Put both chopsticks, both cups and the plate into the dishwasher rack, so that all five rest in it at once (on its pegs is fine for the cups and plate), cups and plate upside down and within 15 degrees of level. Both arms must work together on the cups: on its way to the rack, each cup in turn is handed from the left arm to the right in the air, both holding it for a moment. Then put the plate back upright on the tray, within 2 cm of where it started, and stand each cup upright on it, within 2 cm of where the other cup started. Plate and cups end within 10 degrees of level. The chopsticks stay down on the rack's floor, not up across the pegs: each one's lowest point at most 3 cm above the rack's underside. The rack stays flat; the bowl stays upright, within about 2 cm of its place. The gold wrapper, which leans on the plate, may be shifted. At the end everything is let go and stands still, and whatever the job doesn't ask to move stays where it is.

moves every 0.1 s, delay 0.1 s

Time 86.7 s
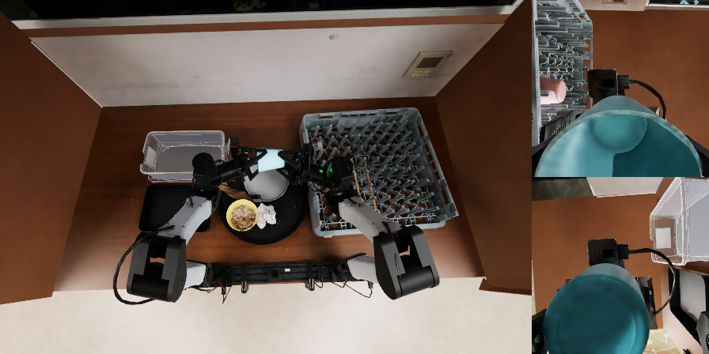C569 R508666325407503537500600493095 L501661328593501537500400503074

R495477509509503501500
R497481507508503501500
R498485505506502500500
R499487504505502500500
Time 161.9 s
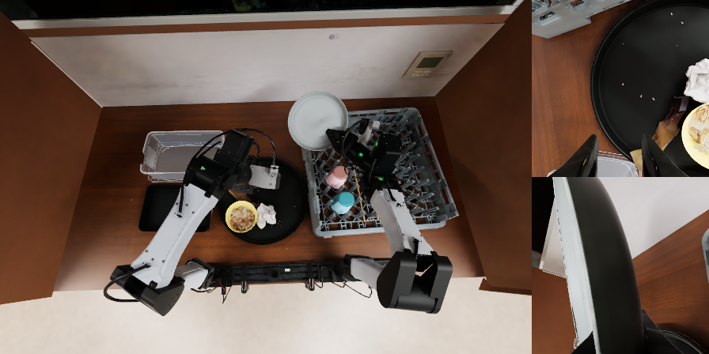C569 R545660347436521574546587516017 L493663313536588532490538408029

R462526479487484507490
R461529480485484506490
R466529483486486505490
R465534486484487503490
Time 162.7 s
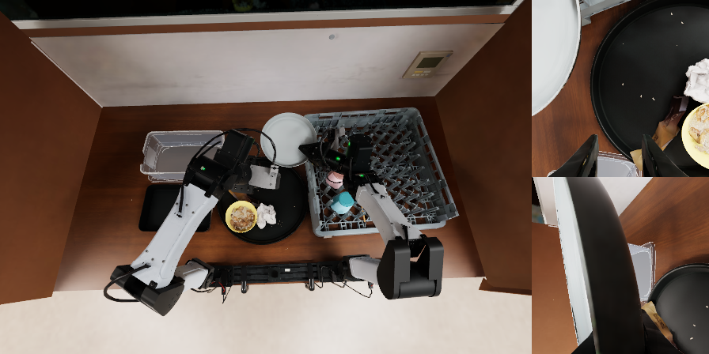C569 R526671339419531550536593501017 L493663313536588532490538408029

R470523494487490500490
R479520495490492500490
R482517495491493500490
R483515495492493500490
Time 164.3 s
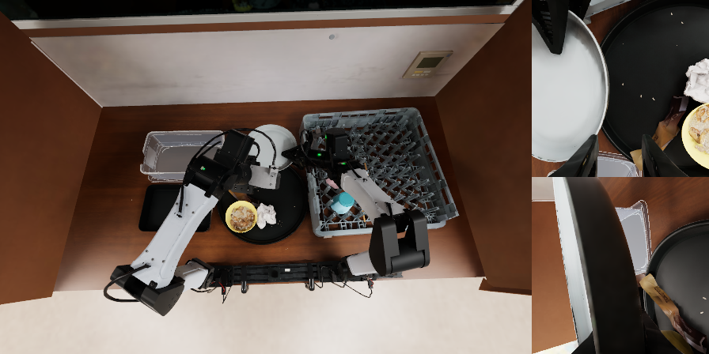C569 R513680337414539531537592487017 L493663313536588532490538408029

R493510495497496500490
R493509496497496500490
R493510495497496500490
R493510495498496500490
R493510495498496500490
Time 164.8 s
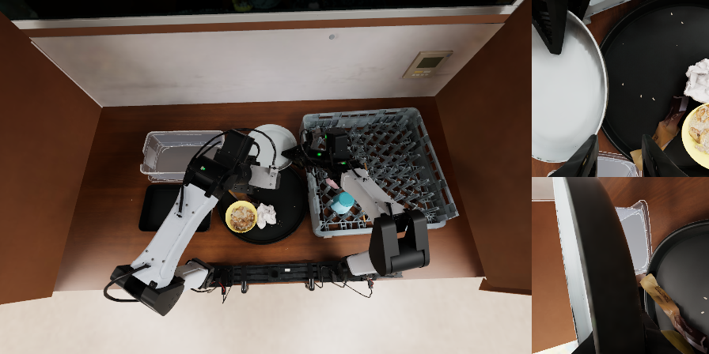C569 R513680337414539531537592486017 L493663313536588532490538408029

R493510495497496500490
R493510495497496500490
R493510495498496500490
R493510495498496500490
R494510495497496500490
R493510495497496500490
R493510495498496500490
R493510495498496500490
R493510495498496500490
R493510495498496500490
R494510495498496500490
R495508496498497500490
R497505497
R498503497
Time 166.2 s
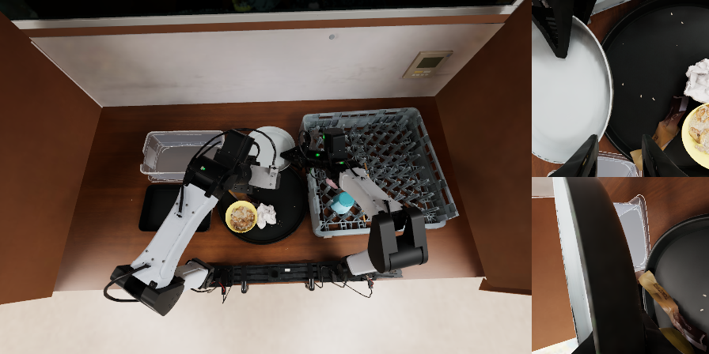C569 R512681337413540529537592485017 L493663313536588532490538408029

R498503497
R498503497
R498503497
R498503497
R499503498
R499504499
R500503499
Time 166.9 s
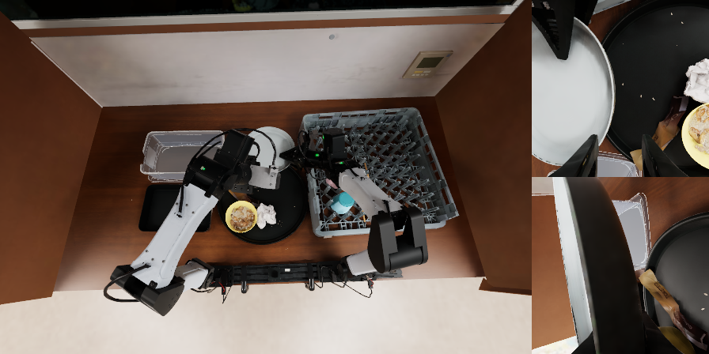C569 R512681336413540528537592486017 L493663313536588532490538408029

R500503499
R500502499
R500502499
L501502501500500500507
R500501499 L503504503500500500507
R500500500 L506510506499500500512
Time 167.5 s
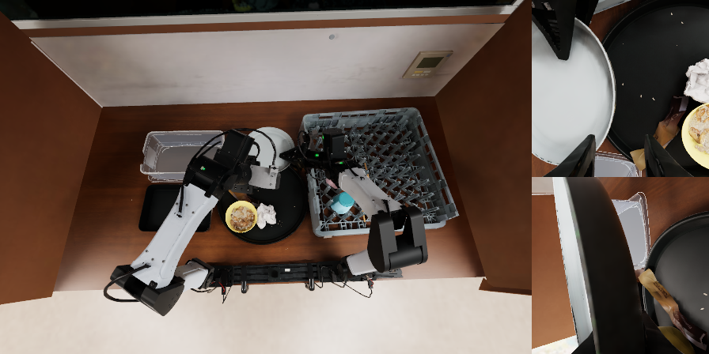C569 R512682336413540528537592486017 L493663313536588532490538408035

L510516509499500500509
R500498501 L512522509499500501511
R500497501501501500490 L512527508498500501507
R500497502 L508525502497500502500
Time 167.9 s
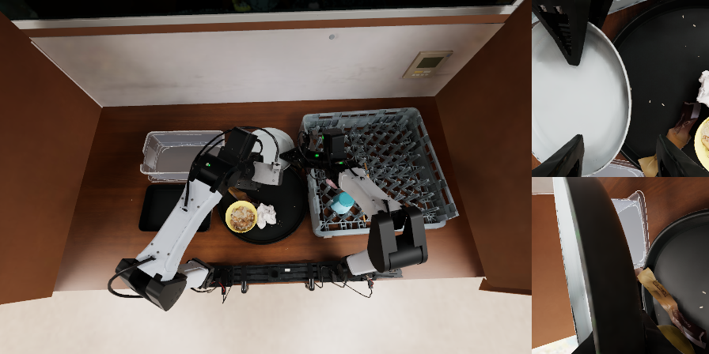C569 R512682336413540528537591485017 L497666318537587534490540409050

R500497502 L506525502496499502500
R501497502 L506522502497499502500
R501497502 L507523502498499502500
R501497502 L504520499497499502500
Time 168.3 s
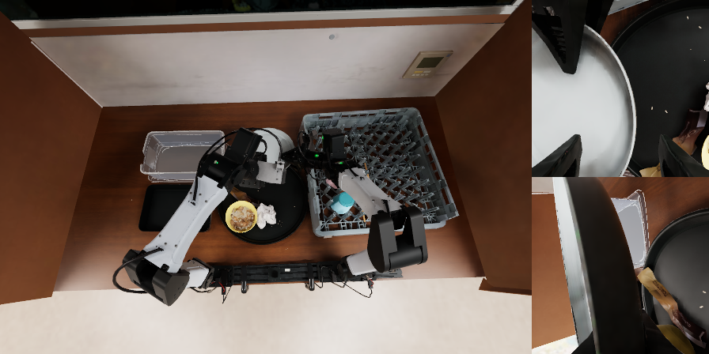C569 R512682336413540527538591485017 L499671320537587533490539408050

R501497502 L503518499497499502500
R501497502 L503517500
R501497502 L504518500
R501498502 L503519499498499502500
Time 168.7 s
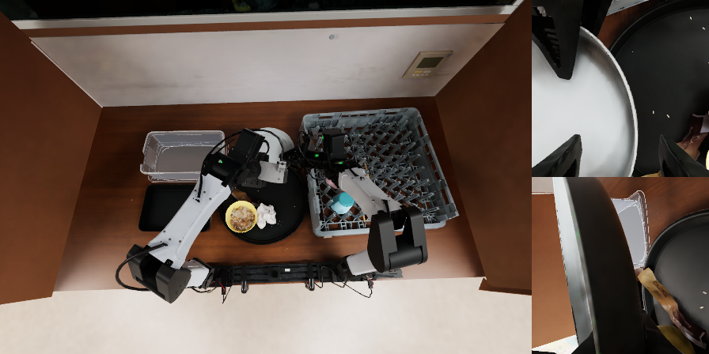C569 R512682336413540528537592485017 L500673321537587533490539408050

R501498501 L503517498498499502500
R501499501 L502516498498499502500
L502516499498499502500
L502515498498499502500
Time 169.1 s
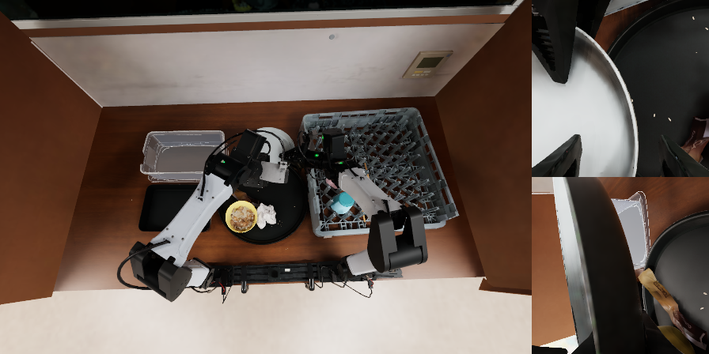C569 R512682336413540528537592486017 L501675322537587533490539408050

L501514497497499502500
L501512496498500502500
L500511496498500502500
L500511496498500502500
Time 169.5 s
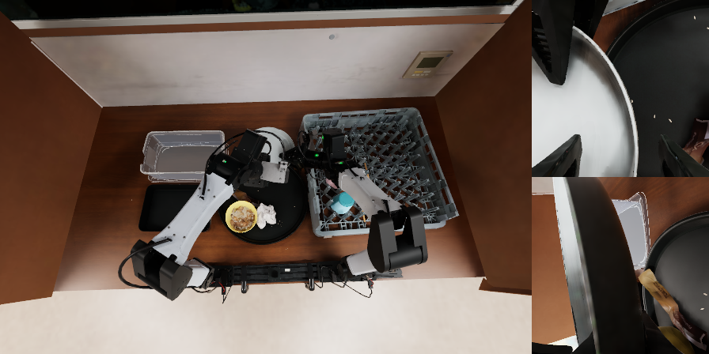C569 R512682336413540528537592486017 L501676322537587533490539408050

L500511496498500502500
L501511496498500502500
L501511496498500502500
L500511496498500502500
L500511496498500502500
L500511496498500502500
L500511496498500502500
L500511496498500502500
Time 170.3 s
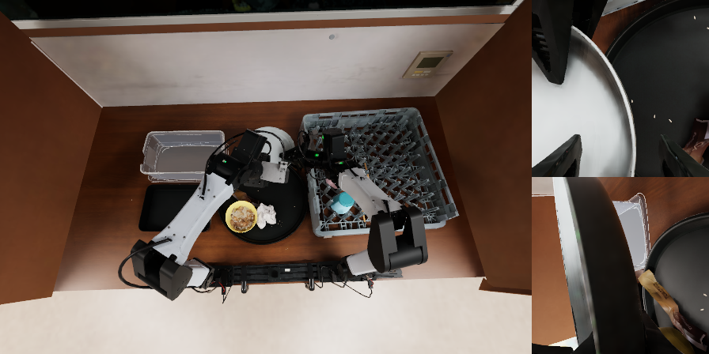C569 R512681337413540529537592486017 L501676322536587532490538408050

L501508497
L501505498
L500502500
hold
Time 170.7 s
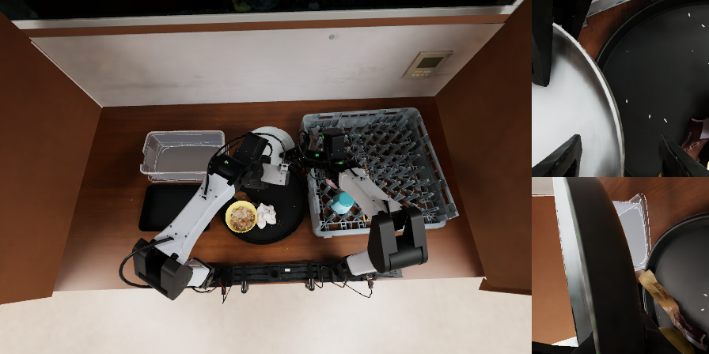C569 R512681337413540529537592486017 L501678321535588531489537408050

hold
L500501500500499500460
L500501500500499500460
L500501500500499500471
L500501500500499500489
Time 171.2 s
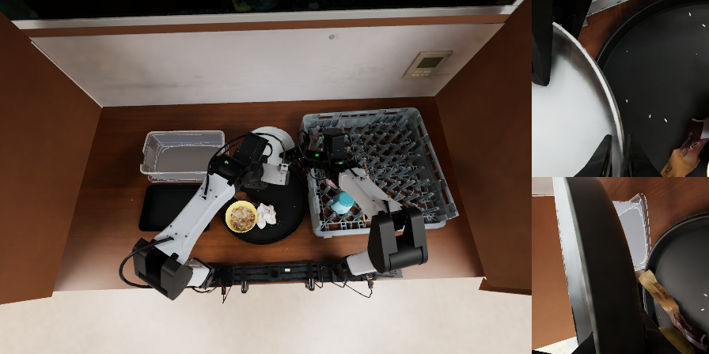C569 R512681337413540529537592486017 L501678321535588531489537408004

hold
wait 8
R500499500499500501540
R500499500499500501540
R500500500500500500540
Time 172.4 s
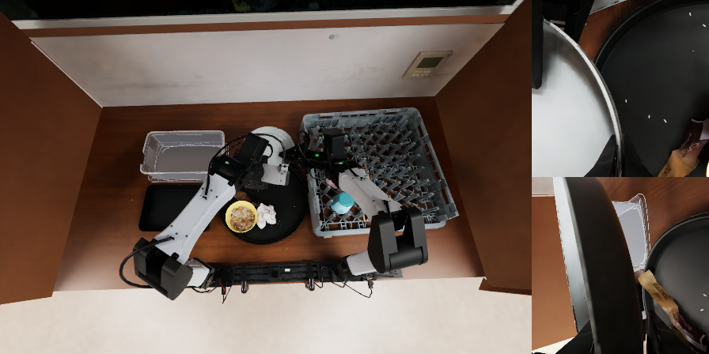C569 R512681336413540529537592485054 L501679321535588532492537407004

R500501500500499500515
R500502500500499500508 L500499499500503501497
L501498499501503501497
R500502501
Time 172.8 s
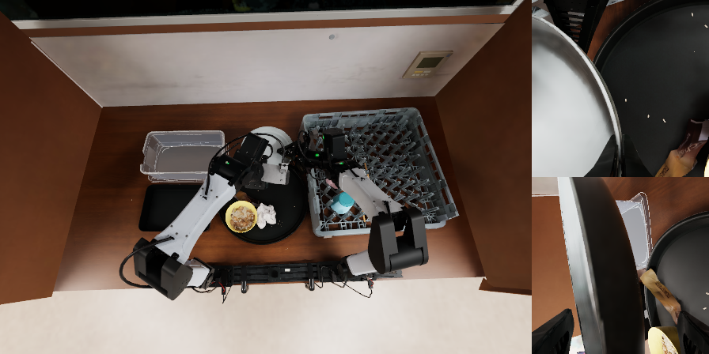C569 R512681336413539529537592485069 L501679321535588532493536407004

R500502501
R500502501
R500502501
R500502501
R505500500
R509498499 L500498500
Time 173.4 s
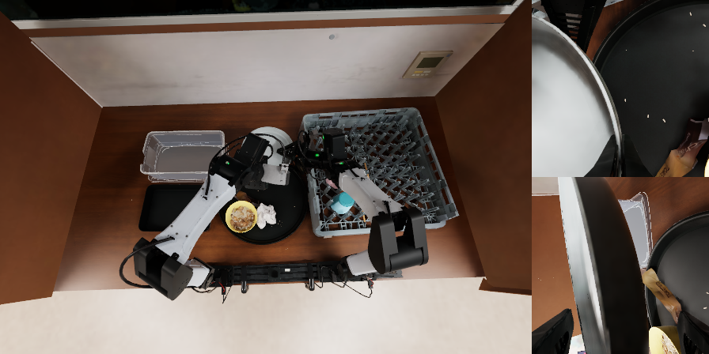C569 R512681336412539528537592485069 L501679321534589531491536407004

R520492495 L500498501
R530485493 L500498501
R537478492505500500500 L500498501
R538476492507498499500 L500498501
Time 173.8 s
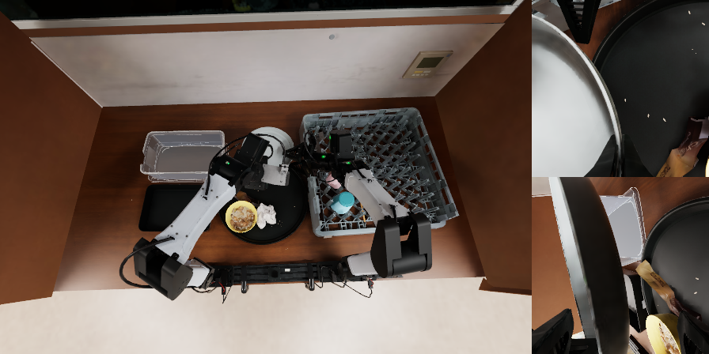C569 R520679332413542527537591479069 L501679321534589531490537408004

R530479495508497499500 L500498501
R528478499513494497500 L501500501500498499497
R529479498514492495500 L503501501500495499497
R529483501518489491500 L506506501500490499497
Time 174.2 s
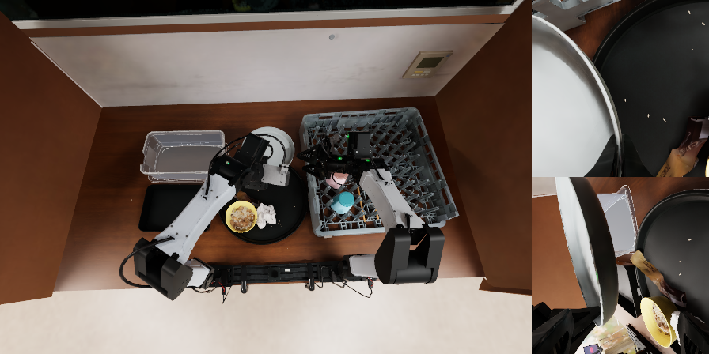C569 R530675328414545524540589477069 L501679321534589531490537408004

R527488506522486487500 L508511501500485499497
R523496509523483484500 L508519499499479500497
R524503511523483482500 L506524498498474501497
R526507511523483480505 L506525500498470500497
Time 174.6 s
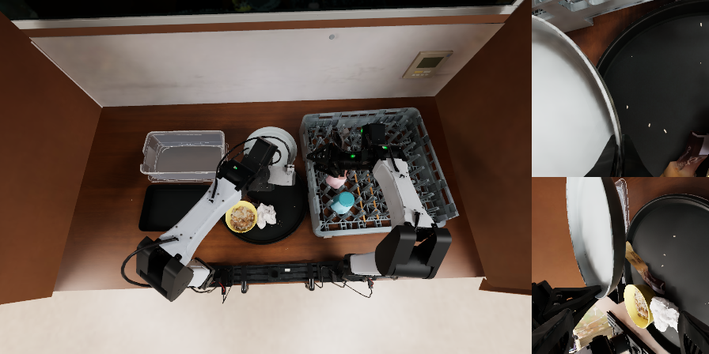C569 R537671327416550520550586492069 L505681321532587537500539408004

R527508510522483479505 L504527502498468500497
R528509510521483478500 L503527502498467501497
R528510509520483478500 L503527502498467501497
R529511509518484477500 L503526503500467500497
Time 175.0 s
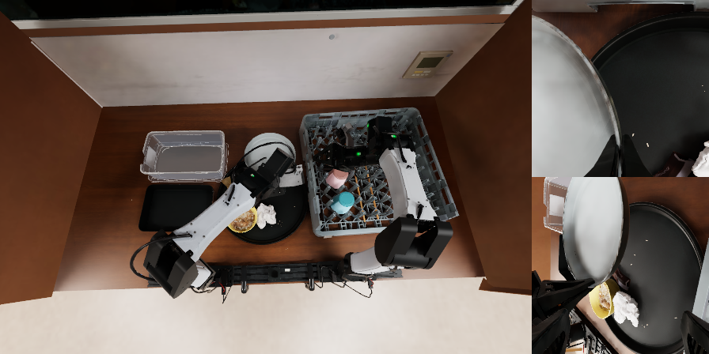C569 R545672328424563517565573519073 L510689319519589542525537411004

R529511508517484477500 L504523505501467500497
R530511508516484478500 L503522504502469500497
R531511507515484478500 L503521504503471499497
R531511506514484478505 L502520504504476499497
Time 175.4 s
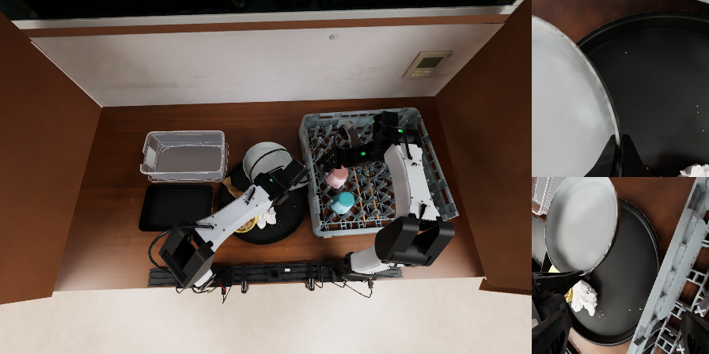C569 R552673328435574517574554540073 L513698318506590544546537419004

R530511506513484477505 L501521504505480498497
R530510505513484477500 L499524502504486499497
R531509505513485478500 L494529497502490501497
R532507504513485478500 L491527495501493502497
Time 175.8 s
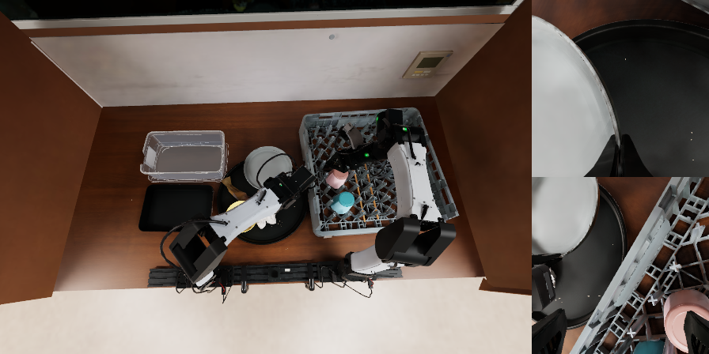C569 R559676329448584519575533557078 L516704319503588548558537427004

R532505504513485478500 L491522495500495503497
R529506504513486479500 L492513498501496502497
R526510502512487481500 L493509499501496502497
R520520499507491486500 L493508499501497502497
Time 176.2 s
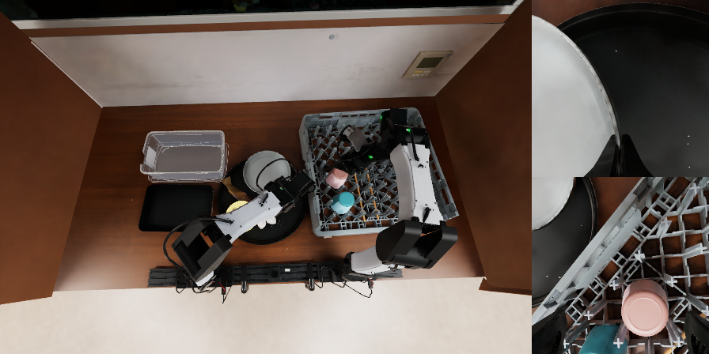C569 R566677331462589525570510571078 L515707318502588547559537428004

R516527496503494490500 L493507499501497503497
R512526496500496493500 L493507499501497503497
R510522496499498495500 L493507500501497503497
R508517497500499496500 L493507500501497502497
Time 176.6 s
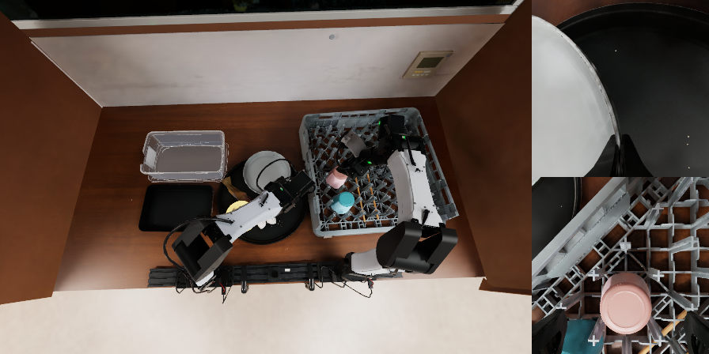C569 R569684331466590526566503575078 L515708317502588548559537428004

R507516497499500497500 L493507500501497502497
R506514497 L493507500501497502497
R506512498 L493507500501497503497
R506510497 L493507500501497502497
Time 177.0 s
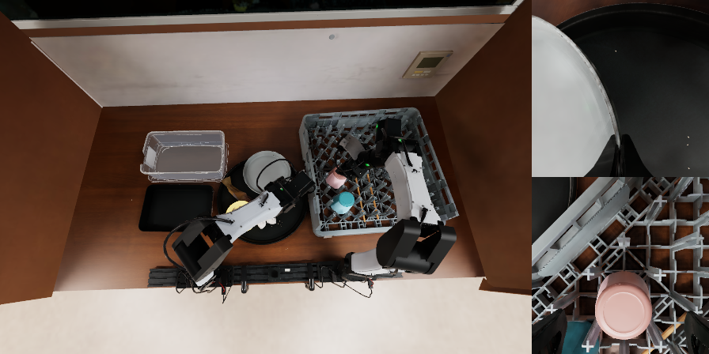C569 R569687331467591526566503575078 L515708318502588548559538428004

R506511497 L494505500501497502497
R506512498 L494505499500498502497
R506511497 L495504500
R506509497 L495504500
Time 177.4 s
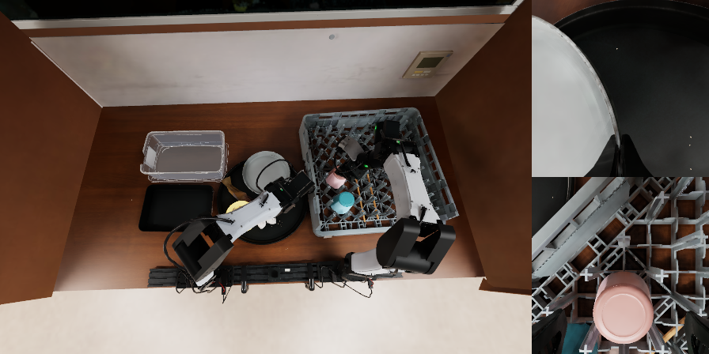C569 R569689331467591526566503575078 L515708317501588548559538429004

R506507497 L495504500
R506505498 L495504500
R506505498 L495504500
R506505498 L495504500
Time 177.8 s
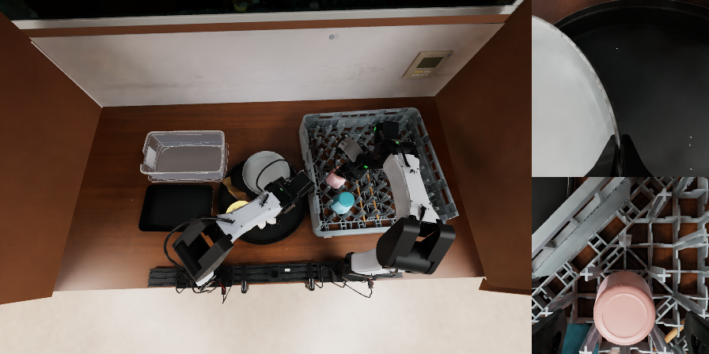C569 R569690331467591526566503575078 L514708318501588548559538429004

R506505498 L496503500
R506505498 L497502500
R505504498 L498501500
R503503499 L498501500
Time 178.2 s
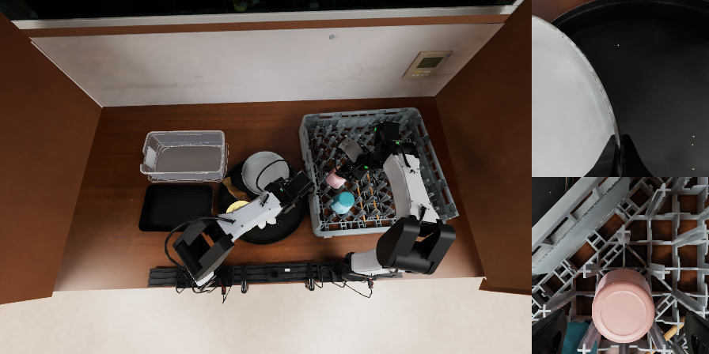C569 R570691330468591526566502575078 L514709318500588548559539429004

R502501500 L498501500
L498501500
L498501500
L498501500
L498501499
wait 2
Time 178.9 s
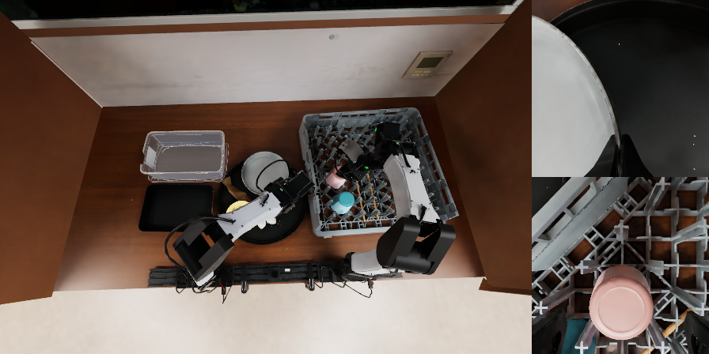C569 R571691330469591526566502575078 L513709317499588548559539430004

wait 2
R500503500 L500502499
R500506500 L500504499
R499514499 L500509498
R499520497 L501513497
R499525496 L502516496
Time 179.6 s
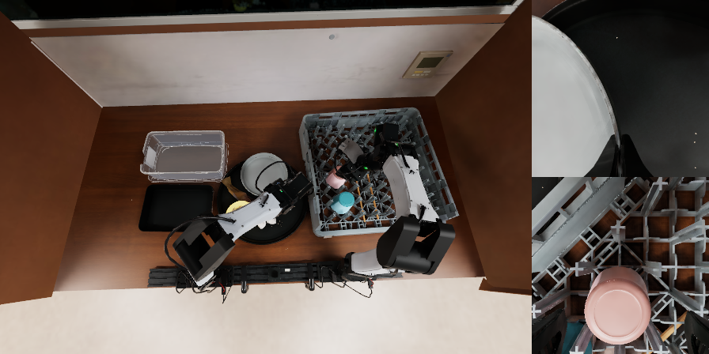C569 R571694331469591527566501575078 L513712317499588548560539430004

R499525496 L503516496
R499522496 L504513497
R499520497 L504510498
R499519498 L504508499
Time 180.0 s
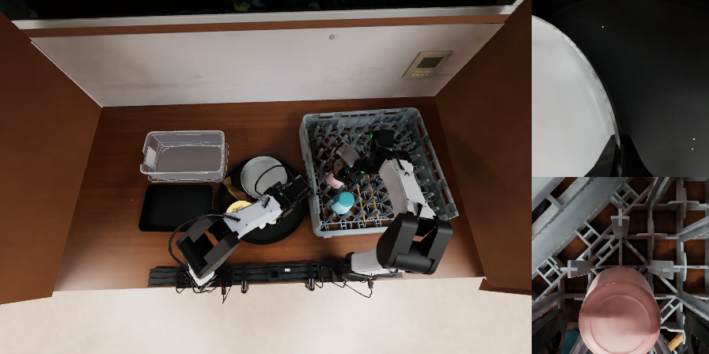C569 R571699331469591528566500575078 L512717316498588547559539430004

R499518497 L504507499
R499518496 L503506499
R499516497 L503506500
R499516497 L504507500
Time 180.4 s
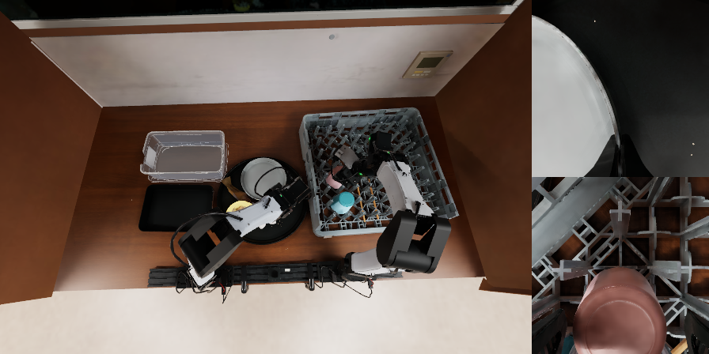C569 R571703331469591528566500575078 L512719315498588547560539430004

R499513497 L504506500
R499511497 L503505500
R500509498 L504503500
R500508498 L504502500
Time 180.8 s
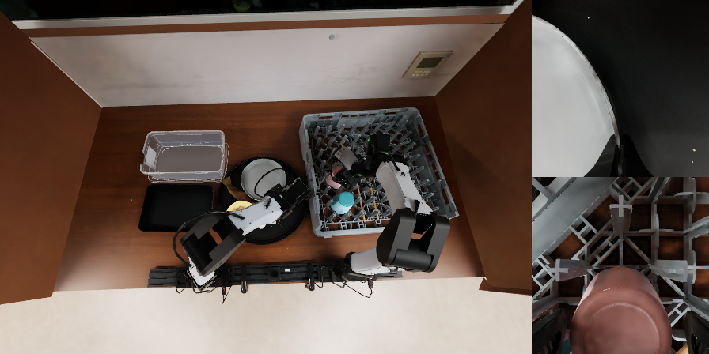C569 R571704330469591528566500575078 L512721315498588548560539430004

R500508498 L504502499
R499508498 L504502499
R499508498 L504502499
R499508498 L503502499
R499508498 L503502499
R499508498 L504502499
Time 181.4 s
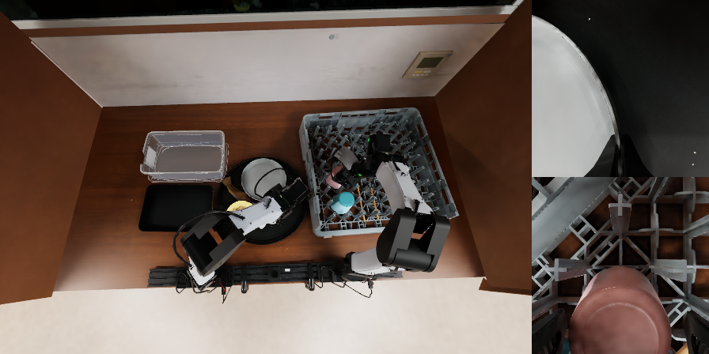C569 R571704330469591527567500575078 L512721316498588548560539430004

R499506498 L503502499
R499503499 L503502499
L503502499
L503502499
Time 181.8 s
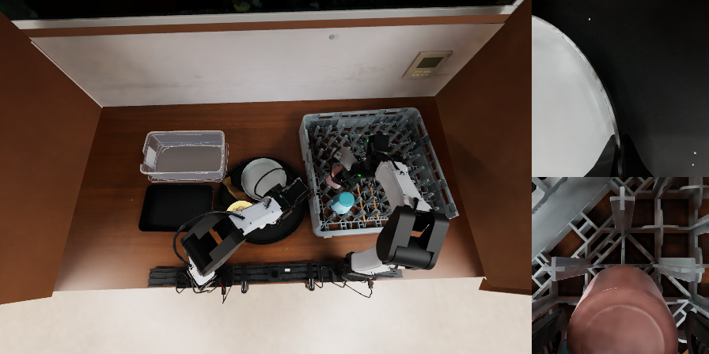C569 R571706330469591526567502575078 L512721316498588548560539430004

L504502499
L503502499
L503501498
L503501498
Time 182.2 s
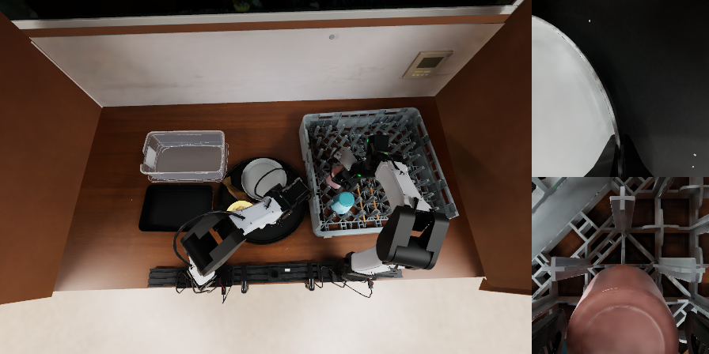C569 R571706330469591526567502575078 L513721316499587549560540430004

L503501498
L503501498
L502501498
L502501499
L502501499
L502501499
L502501499
L502501499
L502501499
L502501499
L502501499
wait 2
R500500500500500500460 L501501499500500499529
R500500500500500500460 L501501499500500499529
R500500500501500500460 L500500499500500500518
R500500500500500500460
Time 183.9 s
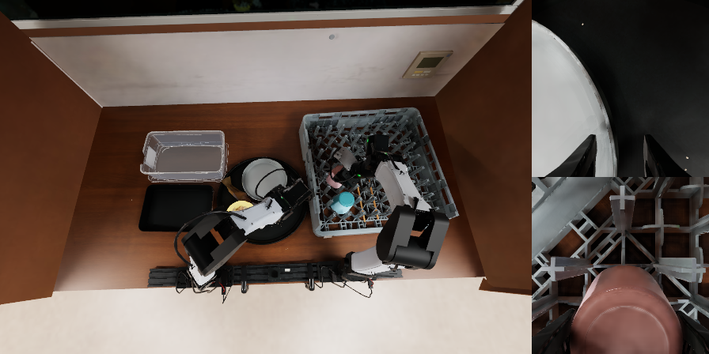C569 R571706330469591526567502575063 L514721315499587549559539430031

R500500499500500500460
L498499501
L498499501
L498499501
R500496501 L499495501
R500492502 L499491502
R501481504 L501480503
R502469508 L503468504
R502454512504500499490 L506451507502499497528
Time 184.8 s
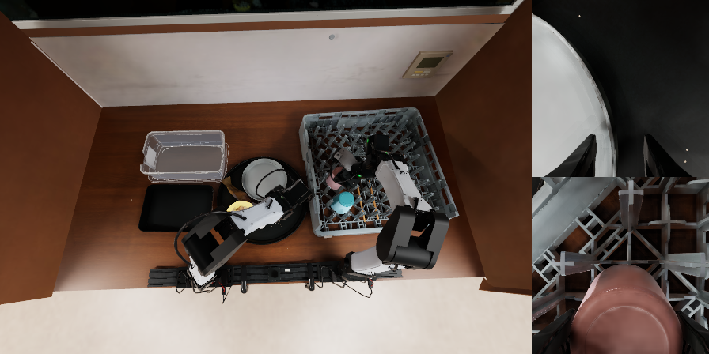C569 R571704328468592522566506574063 L511721313495589545557540428031

R502444515505500499490 L511434511505499493528
R502439512505500499490 L511426514507497488540
R502436512506500499490 L507427513507495486529
R500440509506501500490 L499437511506491483522
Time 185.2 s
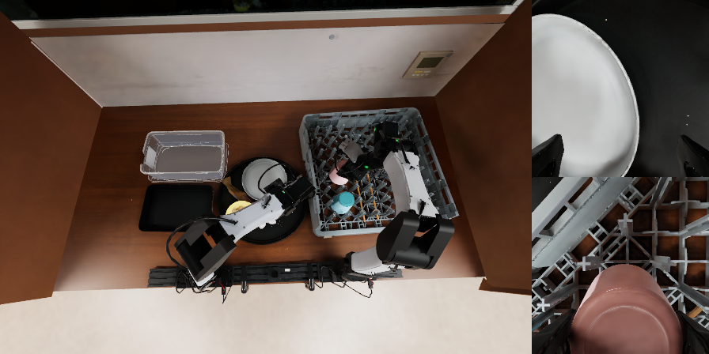C569 R571688330468592521567506574063 L512707314496589545558539429086

R498444508505501502490 L492444511505488481509
R492455506502503506490 L485448511505484478500
R486464506499505511490 L482451509505483477500
R479477504496508517490 L479456506504483476500
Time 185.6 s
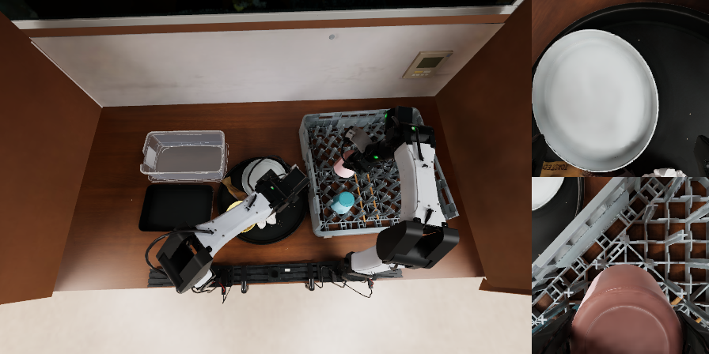C569 R570674330466591522568508573063 L509693316506587549573530439094

R473482502494510521490 L477463503503483477500
R470484501493511524490 L476467502502483477500
R468482501492511525490 L477466502502483477500
R466482500492511526490 L479467501501485476500
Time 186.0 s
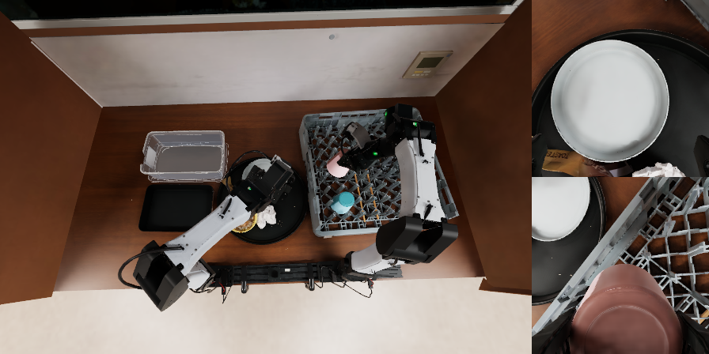C569 R563672330451585519572527564063 L501684318515583553588513454094

R465483500491511526490 L481469501500486476500
R464485497489511527490 L484474499497489476500
R463487496489510527490 L488478498496492475500
R463486496489510527490 L493482497495496474500
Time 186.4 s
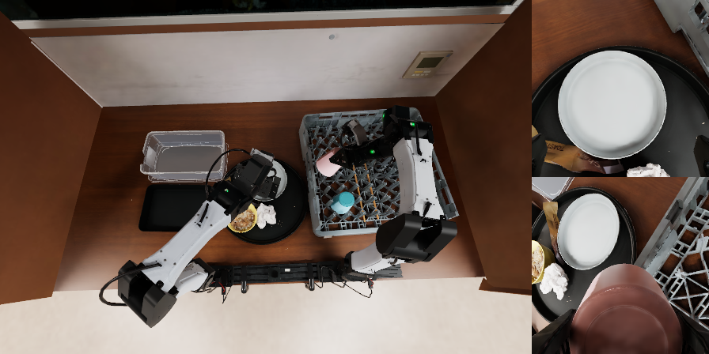C569 R555671330435574518570549552063 L496677319526580555594492467094

R463484494489510527490 L496485495494499473500
R463481493489510527490 L498485493493500472500
R463477492490510527490 L500485492492501472500
R464474491490510528490 L501484491492502472500
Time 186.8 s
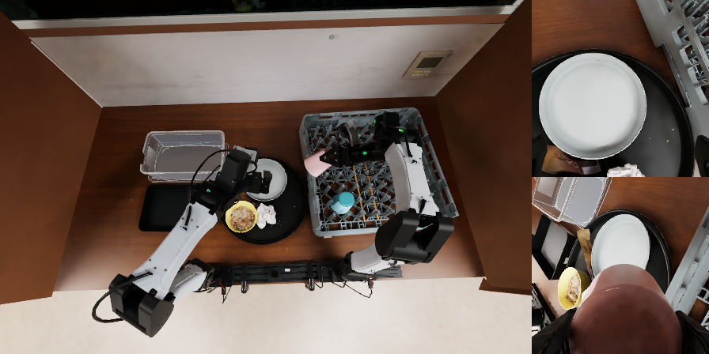C569 R546671330422559519562568539063 L493675319543575550590466473094

R464474489488510528490 L501483491493502472500
R465475487486509529490 L501483491493503472500
R465476486484509529490 L500481490493503471500
R466478484481508529490 L500481490493503471500
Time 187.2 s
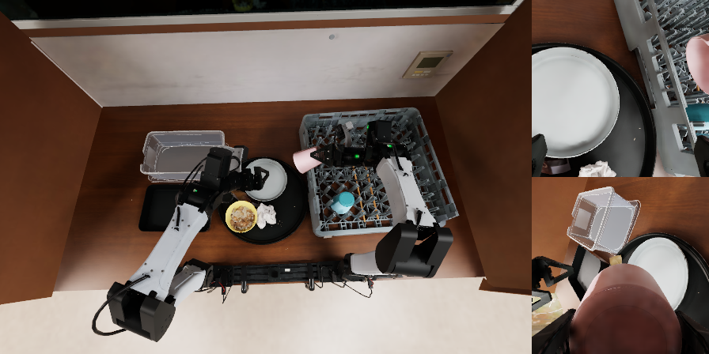C569 R537668331413540528548582532063 L492673319561565545578442478094

R467479482477507529490 L501481489493503472500
R469482481474507529490 L501480489493503472500
R470486481472507528490 L500480489493503472500
R471490482470506527490 L498480488493502472500
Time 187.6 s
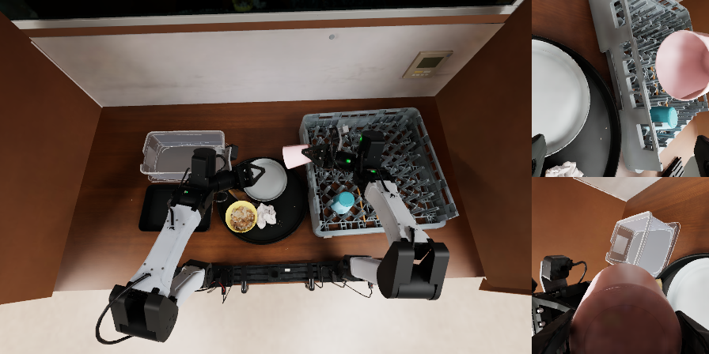C569 R527663330407516534526593527063 L491671319576550542560422483094

R471494486469506525490 L498481487492503472500
R473497492472506520490 L498481487491503473500
R475497497477506515490 L498483487491503475500
R481498502483506510490 L498485487491503480500
